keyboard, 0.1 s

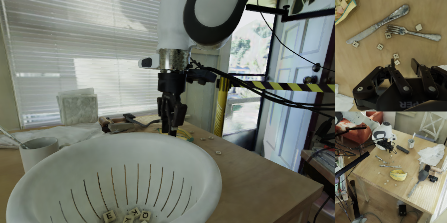R 6 163 436, -4 100 -1, 41 0 -91, 44. Camera 291, 0 23 97, 100 -2 0

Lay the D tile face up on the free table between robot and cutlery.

> a3 f3 s1 q1
